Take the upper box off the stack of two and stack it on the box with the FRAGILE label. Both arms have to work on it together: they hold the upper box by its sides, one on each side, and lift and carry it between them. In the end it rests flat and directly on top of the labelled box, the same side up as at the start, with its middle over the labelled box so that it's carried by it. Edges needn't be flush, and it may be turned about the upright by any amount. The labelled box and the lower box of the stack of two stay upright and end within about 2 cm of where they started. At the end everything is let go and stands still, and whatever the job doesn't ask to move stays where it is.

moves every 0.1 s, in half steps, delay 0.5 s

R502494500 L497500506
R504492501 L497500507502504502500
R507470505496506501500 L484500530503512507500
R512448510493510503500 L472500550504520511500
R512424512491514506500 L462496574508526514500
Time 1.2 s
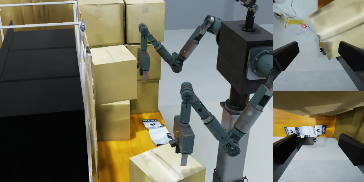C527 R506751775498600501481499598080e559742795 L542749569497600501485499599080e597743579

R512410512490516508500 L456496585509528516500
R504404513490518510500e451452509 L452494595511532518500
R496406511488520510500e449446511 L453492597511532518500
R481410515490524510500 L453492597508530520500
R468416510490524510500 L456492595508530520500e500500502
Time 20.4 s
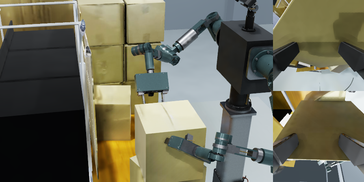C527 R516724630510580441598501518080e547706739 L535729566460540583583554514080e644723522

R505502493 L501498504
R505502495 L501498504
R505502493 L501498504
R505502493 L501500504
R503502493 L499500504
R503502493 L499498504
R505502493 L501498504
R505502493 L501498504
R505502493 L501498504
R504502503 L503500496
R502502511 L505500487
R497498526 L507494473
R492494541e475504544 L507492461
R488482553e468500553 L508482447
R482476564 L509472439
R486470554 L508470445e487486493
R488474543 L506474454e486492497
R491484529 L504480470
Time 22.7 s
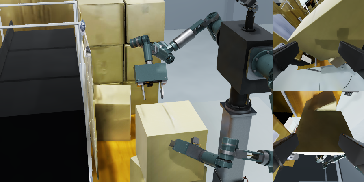C527 R516718646512579440598500520080e541709752 L539722551462538584583553514080e642718520

hold
hold
hold
hold
hold
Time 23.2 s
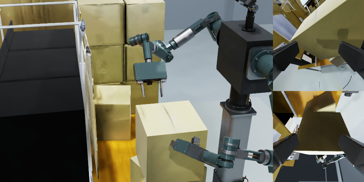C527 R516717648512579440598500520080e540708754 L539721549462538584583553514080e642718519

hold
hold
hold
hold
hold
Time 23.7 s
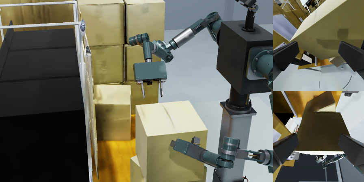C527 R516717648512579440598500519080e539708754 L539721549462538584583553514080e642718519

hold
hold
hold
hold
hold
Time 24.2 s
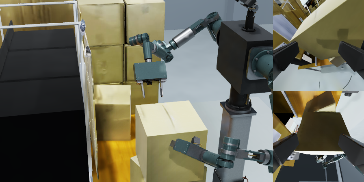C527 R516717648512579440598500519080e539708754 L539721549462538584583553514080e642718519

done
